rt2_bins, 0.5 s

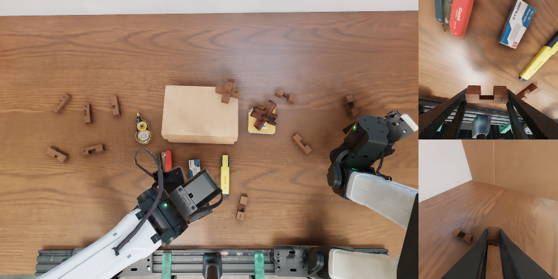R 329 -437 104, 50 -80 -34, -84 -54 1, 18. L 130 55 57, 2 -14 -99, 43 -89 13, 61. Camera 145 4 705, 25 1 -97, 0 -100 -1

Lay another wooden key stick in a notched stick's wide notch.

0 124 130 109 130 131 128 255 128 128 128 128 128 128 198
